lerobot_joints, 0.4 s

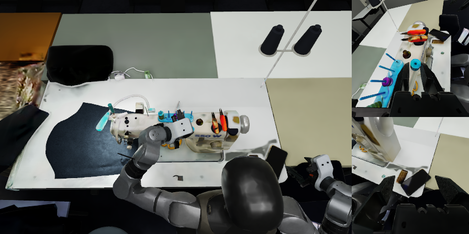R joints 27 -41 -71 -45 32 70 69, 162 -278 184, 72 32 -61, 37 -93 -5, 82. L joints -41 72 9 -33 -44 60 -62, 263 106 262, 39 -73 -56, -92 -30 -25, 20. Camera -24 157 937, 45 0 -90, 0 -100 0
{"right_j1.pos": 26.9, "right_j2.pos": -40.5, "right_j3.pos": -70.6, "right_j4.pos": -44.8, "right_j5.pos": 31.9, "right_j6.pos": 69.9, "right_j7.pos": 68.9, "right_grip.pos": 100, "left_j1.pos": -41.0, "left_j2.pos": 72.3, "left_j3.pos": 9.3, "left_j4.pos": -32.7, "left_j5.pos": -43.5, "left_j6.pos": 59.6, "left_j7.pos": -62.3, "left_grip.pos": 24}

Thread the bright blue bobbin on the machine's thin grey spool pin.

{"right_j1.pos": 26.9, "right_j2.pos": -40.5, "right_j3.pos": -70.6, "right_j4.pos": -44.8, "right_j5.pos": 31.9, "right_j6.pos": 69.9, "right_j7.pos": 68.9, "right_grip.pos": 100, "left_j1.pos": -41.2, "left_j2.pos": 73.6, "left_j3.pos": 17.6, "left_j4.pos": 4.2, "left_j5.pos": -35.3, "left_j6.pos": 44.2, "left_j7.pos": -74.0, "left_grip.pos": 0}
